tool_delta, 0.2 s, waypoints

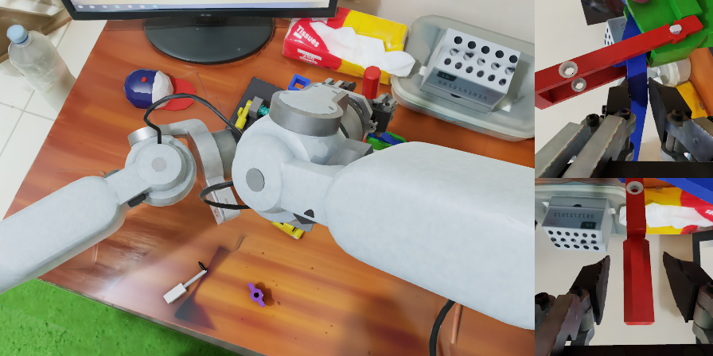R 136 603 315, 39 70 60, -90 14 42, 41. L 124 706 319, 91 21 36, -27 96 12, 16. Camera 842, 0 95 31, 100 0 0

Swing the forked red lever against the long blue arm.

R500500502500500500499 L500500500500500500484
